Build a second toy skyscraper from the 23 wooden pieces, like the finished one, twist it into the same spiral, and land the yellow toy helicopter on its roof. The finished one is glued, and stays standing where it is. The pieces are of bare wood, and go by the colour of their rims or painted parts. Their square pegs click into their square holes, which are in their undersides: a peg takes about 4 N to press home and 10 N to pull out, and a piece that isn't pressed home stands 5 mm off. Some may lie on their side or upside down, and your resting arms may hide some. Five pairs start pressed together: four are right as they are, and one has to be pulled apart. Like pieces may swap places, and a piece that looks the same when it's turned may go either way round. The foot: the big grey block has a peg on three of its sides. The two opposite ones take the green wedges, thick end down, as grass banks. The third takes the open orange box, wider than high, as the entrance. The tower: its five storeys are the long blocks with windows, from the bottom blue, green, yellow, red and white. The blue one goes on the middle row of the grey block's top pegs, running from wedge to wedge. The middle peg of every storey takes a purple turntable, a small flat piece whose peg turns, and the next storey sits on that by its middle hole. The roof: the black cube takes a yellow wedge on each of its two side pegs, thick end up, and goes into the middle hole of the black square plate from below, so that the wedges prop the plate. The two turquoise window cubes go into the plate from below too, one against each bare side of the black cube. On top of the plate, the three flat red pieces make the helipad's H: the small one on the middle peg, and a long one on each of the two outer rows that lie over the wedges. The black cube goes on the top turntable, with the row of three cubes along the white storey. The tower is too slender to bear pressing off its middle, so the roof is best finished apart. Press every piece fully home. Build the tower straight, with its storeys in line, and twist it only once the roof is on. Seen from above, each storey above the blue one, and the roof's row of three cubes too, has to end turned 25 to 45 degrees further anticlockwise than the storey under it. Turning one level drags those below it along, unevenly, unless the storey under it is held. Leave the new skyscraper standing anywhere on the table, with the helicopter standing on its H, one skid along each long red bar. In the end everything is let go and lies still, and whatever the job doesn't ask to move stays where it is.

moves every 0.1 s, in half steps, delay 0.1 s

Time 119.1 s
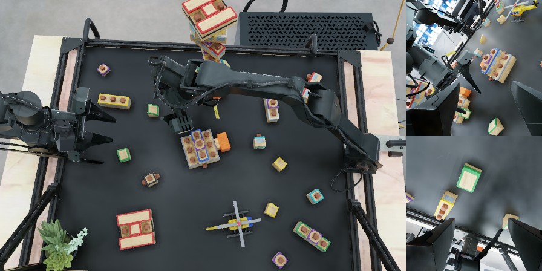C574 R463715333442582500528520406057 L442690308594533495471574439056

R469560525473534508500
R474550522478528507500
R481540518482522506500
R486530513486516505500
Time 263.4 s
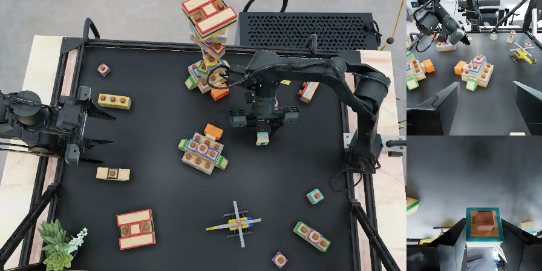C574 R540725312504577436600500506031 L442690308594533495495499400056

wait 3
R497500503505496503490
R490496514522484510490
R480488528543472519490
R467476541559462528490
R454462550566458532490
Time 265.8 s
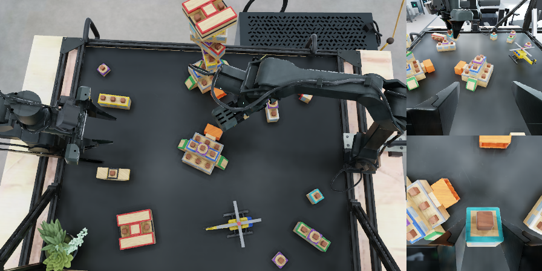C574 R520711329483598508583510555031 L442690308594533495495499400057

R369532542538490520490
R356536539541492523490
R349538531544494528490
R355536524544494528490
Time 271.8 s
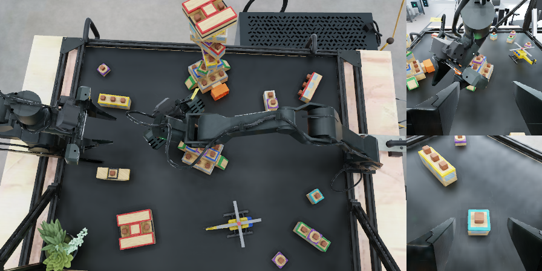C574 R467723334448563558575500567056 L442690308594533495495499400057

R511476490
R509474490
R506484493
R506484493
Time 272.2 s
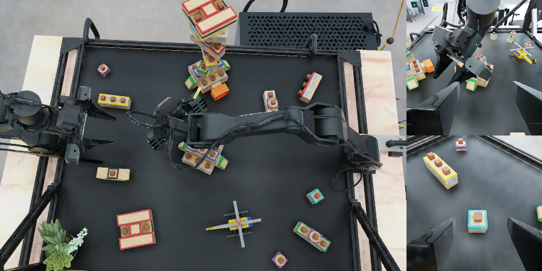C574 R468718332448563558575500567056 L442690308594533495495499400057

R508480492
R510474492
R509474490
R509472490
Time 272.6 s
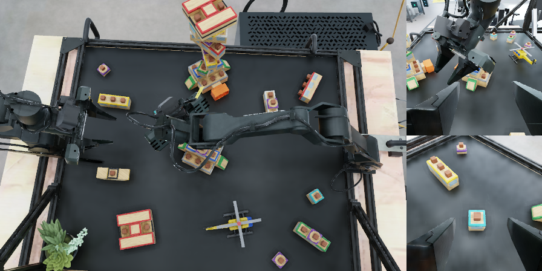C574 R470714330448563558575500567056 L442690308594533495495499400057

R509474490
R509472490
R504484493
R502494499
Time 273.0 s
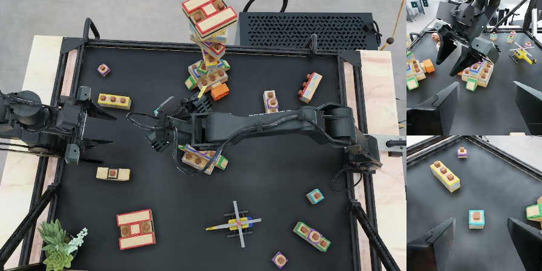C574 R471709328448563558575500567056 L442690308594533495495499400057

hold
hold
hold
hold
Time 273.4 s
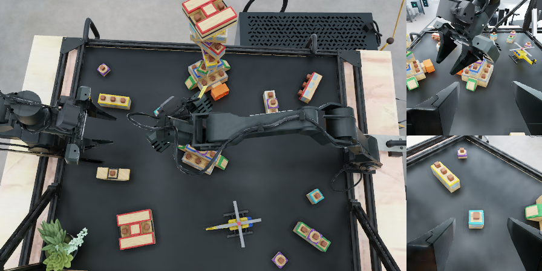C574 R472708328448563558575500567056 L442690308594533495495499400057

R500500492498500499500
R509502471494498498500
R520506439487496501500
R536512410484494500500
R552516389480494497500
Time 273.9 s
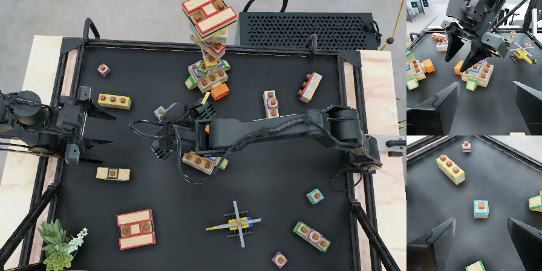C574 R474709321448566554574504567056 L442690308594533495495499400057

R570520376475494493500
R587522364473496493500
R609526365472498489500
R629528370472498487500
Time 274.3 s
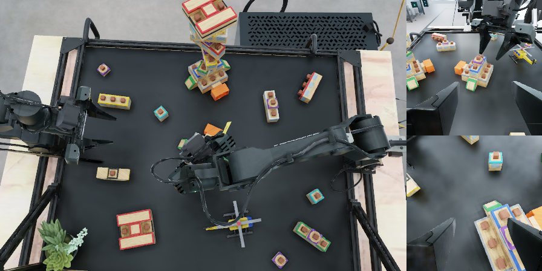C574 R490712295449576541572512568056 L442690308594533495495499400057

R644528383475500485500
R659534397478502482500
R668532418480504480500
R671532439485506479500
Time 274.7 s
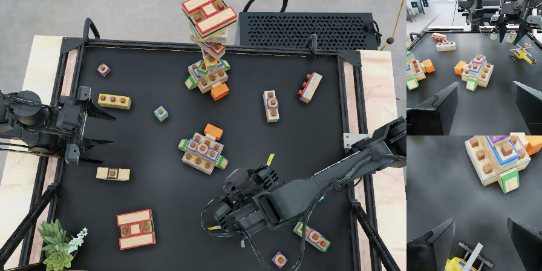C574 R519716273457586529574515565056 L442690308594533495495499400057

R669530463489508479500
R661528484493508480500
R648528501496510483500
R633528514500510484500
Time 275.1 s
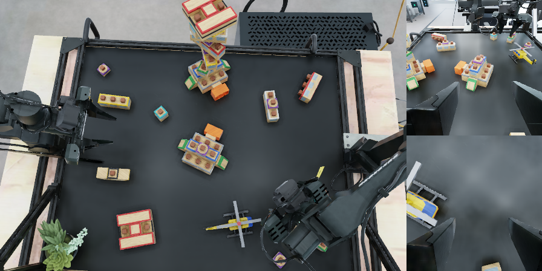C574 R552721267470592525579509560056 L442690308594533495495499400057

R614524523502510486500
R594520529503508490500
R573516527504508493500
R552510522503506495500
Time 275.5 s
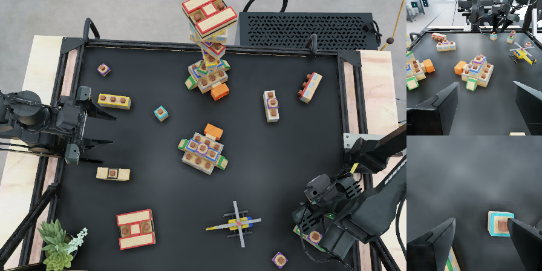C574 R573725271479594528584503555056 L442690308594533495495499400057

R531506514
R513502507
hold
hold
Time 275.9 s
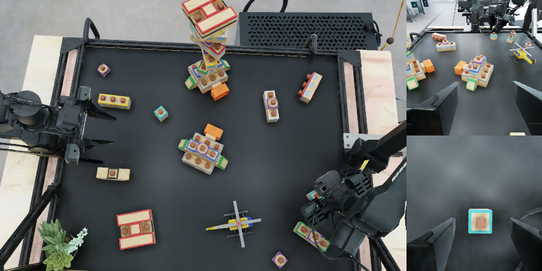C574 R579726274481594529585501553056 L442690308594533495495499400057

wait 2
R500510500
R500520500
R501514498
R500512500
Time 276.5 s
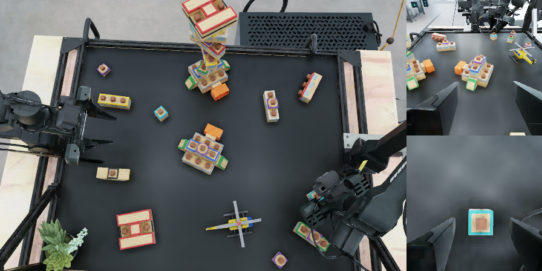C574 R579728273481594529585501553056 L442690308594533495495499400057

R502516501
R502518501
R501516498
R500514500
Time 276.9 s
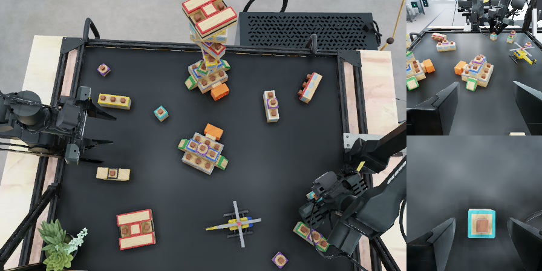C574 R579731274481594529585501553056 L442690308594533495495499400057

R500514500
R501512498
R500510500
R500510500
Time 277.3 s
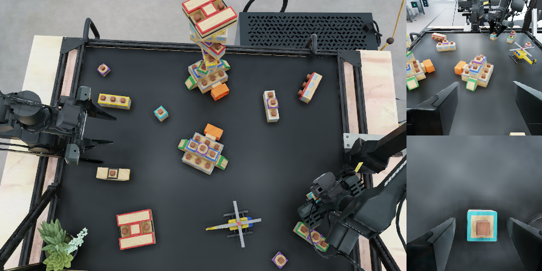C574 R579733274481594529585501553056 L442690308594533495495499400057

R500510500
R500510500
R501510498
R500512500
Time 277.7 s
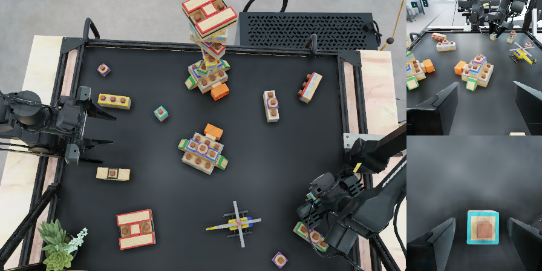C574 R579735274481594529585501553056 L442690308594533495495499400057

R499510502
R500510500
R502510501
R502508501
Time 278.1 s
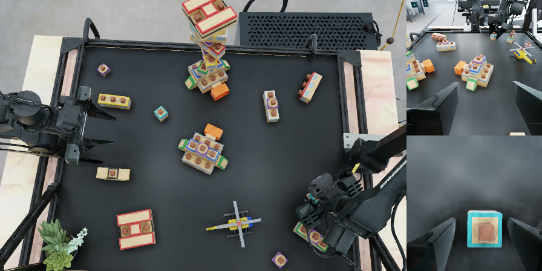C574 R579737274481594529585501553056 L442690308594533495495499400057

hold
hold
hold
hold
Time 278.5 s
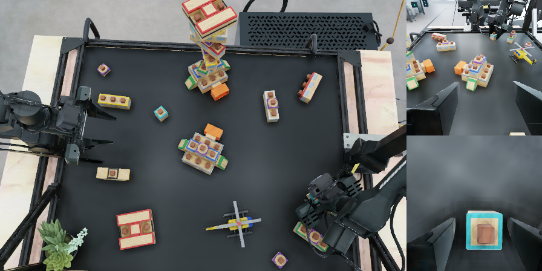C574 R579738274481594529585501553056 L442690308594533495495499400057

R500500500500500500460
R500502500501500498460
R498500499500500500460
R498500499500500500470
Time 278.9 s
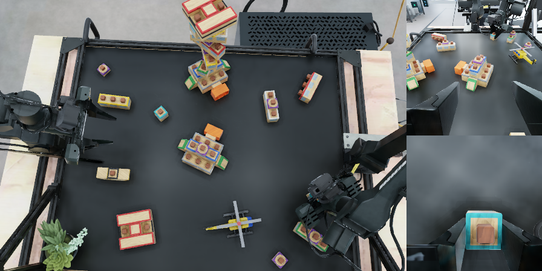C574 R579738274481594529585500553031 L442690308594533495495499400057

R500500500500500500470
R500500500502500501470
hold
hold
hold
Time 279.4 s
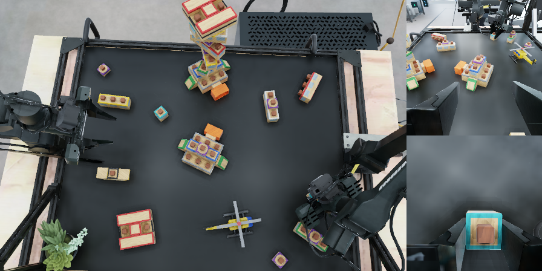C574 R579738274481594530585500553031 L442690308594533495495499400057

hold
R503488497
R506478493
R505470489
R506470491
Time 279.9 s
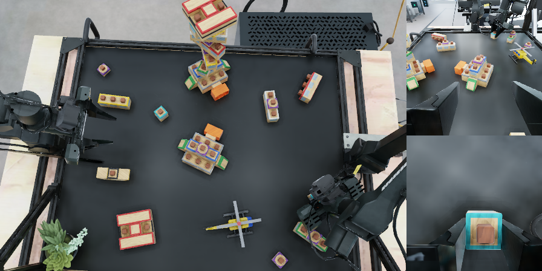C574 R579735273481593530585500553031 L442690308594533495495499400057

R504470491
R503482495
R503482495
R504478493
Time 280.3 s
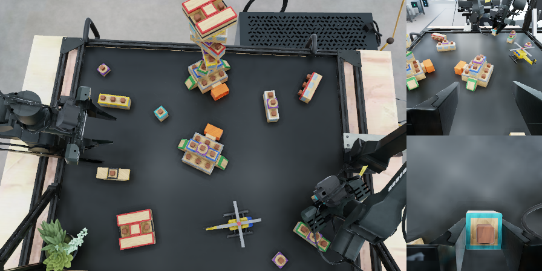C574 R580731271481593530585500553031 L442690308594533495495499400057

R505472489
R506470491
R507470489
R503482495
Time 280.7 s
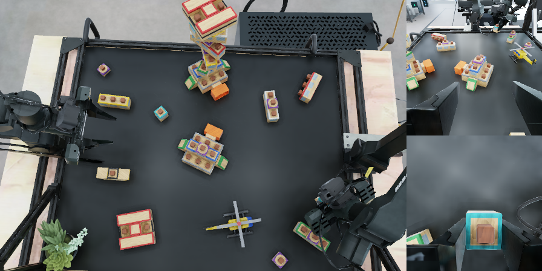C574 R581725270481593530585500553031 L442690308594533495495499400057

R501492498
hold
hold
hold
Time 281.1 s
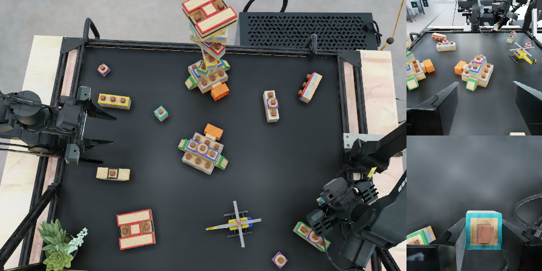C574 R582724269481593530585500553031 L442690308594533495495499400057

hold
R497498495
R485494486498498499490
R470488474497496497490
R453484465497492497490
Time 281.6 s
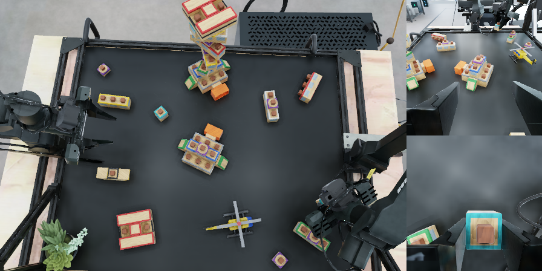C574 R580723268481594529585500553031 L442690308594533495495499400057

R439480457497490497490
R420478450497488497490
R403480450497488497490
R388482454496486499490
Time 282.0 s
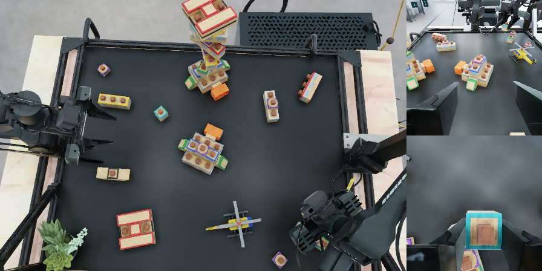C574 R566719259482595526581499559031 L442690308594533495495499400057

R373484463496484499490
R361486472496482501490
R351492486498482501490
R347498501499484504490
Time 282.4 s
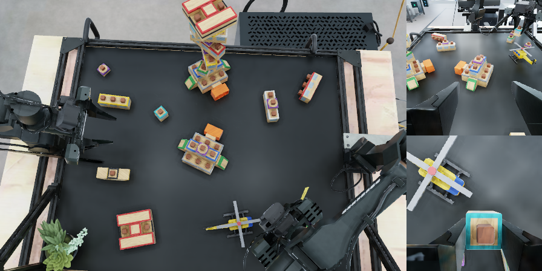C574 R541717252481596521574500567031 L442690308594533495495499400057

R346504520501484504490
R349508533501482504490
R355512547503484505490
R367516558503486505490
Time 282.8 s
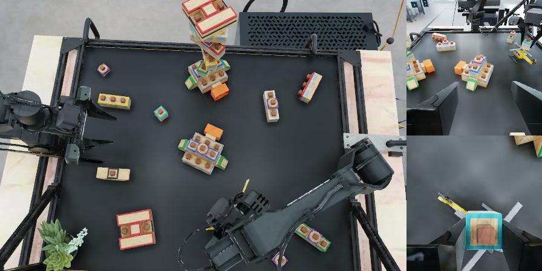C574 R510719257477596519566501575031 L442690308594533495495499400057

R382518564505486505490
R398516566505488505490
R415514563505488505490
R434514555505492503490
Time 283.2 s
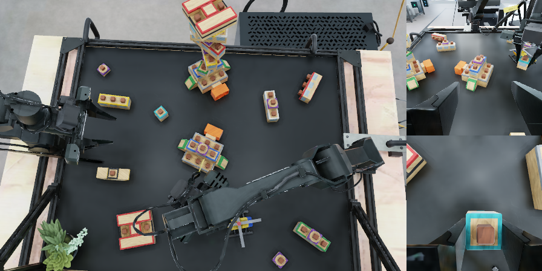C574 R488723269473594519559501581031 L442690308594533495495499400057

R454512542503494503490
R474508522
R492502508
hold
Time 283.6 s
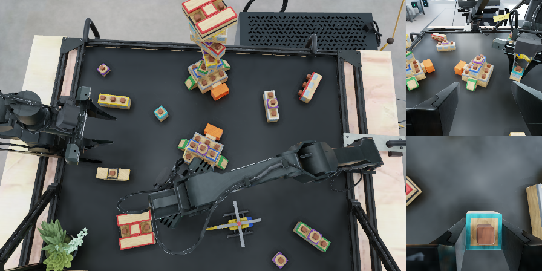C574 R480726277471594519556501583031 L442690308594533495495499400057

hold
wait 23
R500510500
R498518499
R498524499
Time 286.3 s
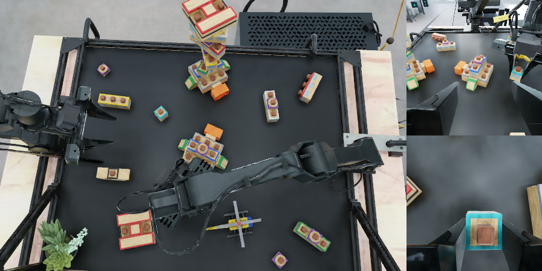C574 R480727277471594519556501583031 L442690308594533495495499400057

R498520499
R499518502
R500516500
R500518500
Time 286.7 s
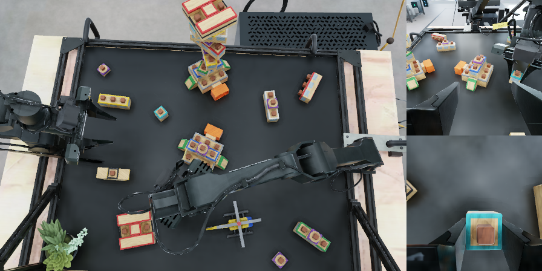C574 R479731276471594519556501583031 L442690308594533495495499400057

R500514500
R500514500
R500512500
R500512500
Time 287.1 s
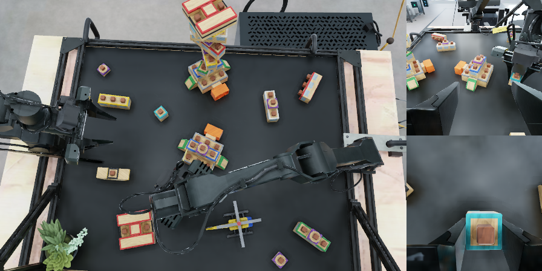C574 R479733276471594519556501583031 L442690308594533495495499400057

R500514500
R500512500
R500512500
R500512500
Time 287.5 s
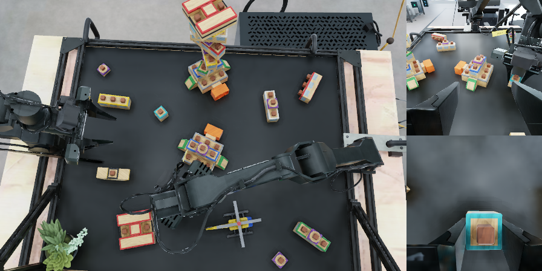C574 R479735276471594519556501583031 L442690308594533495495499400057

R502510501
R500510500
R498508499
R500514500
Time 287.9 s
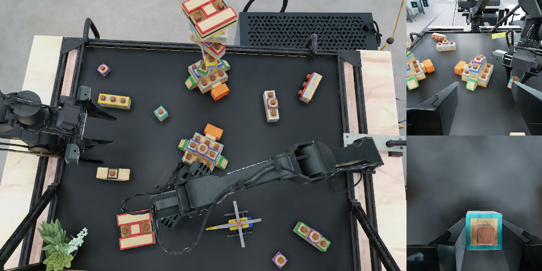C574 R479737276471594519556501583031 L442690308594533495495499400057

R501510502
hold
R502504501
hold
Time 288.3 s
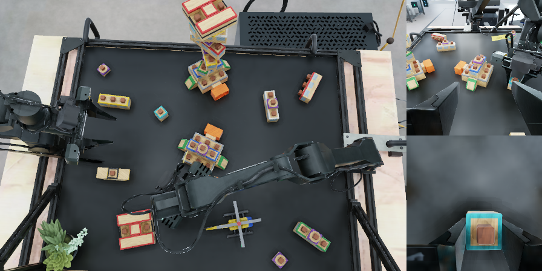C574 R479738276471594519556501583031 L442690308594533495495499400057

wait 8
R500500500500498500527
R500500500500498500527
R500500500500500500524
R499500498499500502506
hold
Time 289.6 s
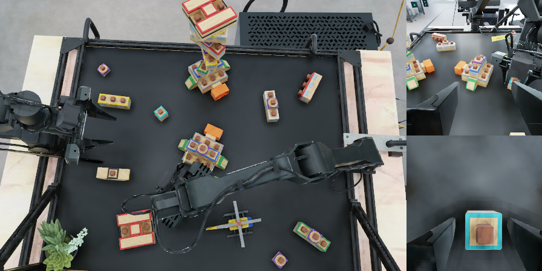C574 R479738276471594519555501583057 L442690308594533495495499400057

hold
hold
hold
hold
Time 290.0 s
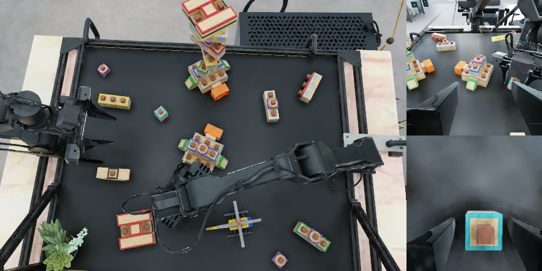C574 R479738276470594519556501583057 L442690308594533495495499400057

hold
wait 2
R505488497
R508480494
R509472496
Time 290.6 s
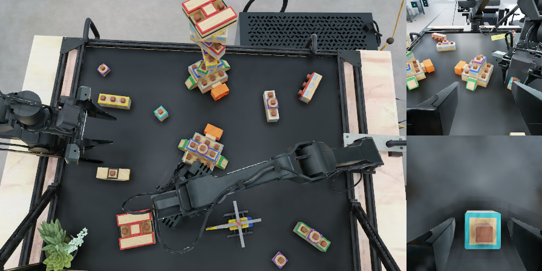C574 R480737276470594519555501583057 L442690308594533495495499400057

R509474496
R509470496
R510470494
R505482495
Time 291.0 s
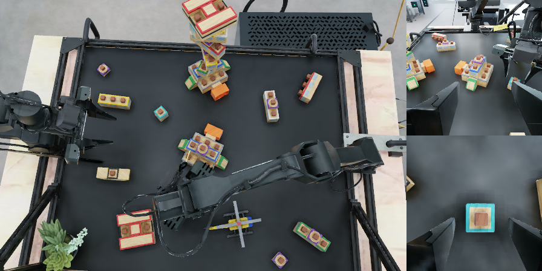C574 R481731275470594519555501583057 L442690308594533495495499400057

R501494498
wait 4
R501498502
R503488503
R506476510499498504500
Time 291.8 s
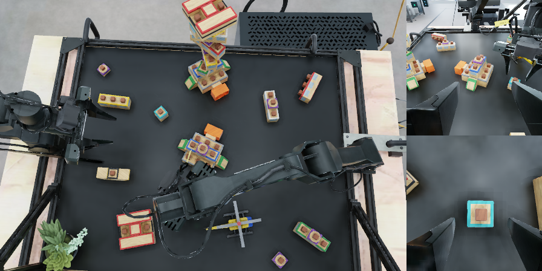C574 R482729275470594519555501583057 L442690308594533495495499400057

R508460510498494508500
R514450516498494508500
R520438520497492510500
R526430525497492512500
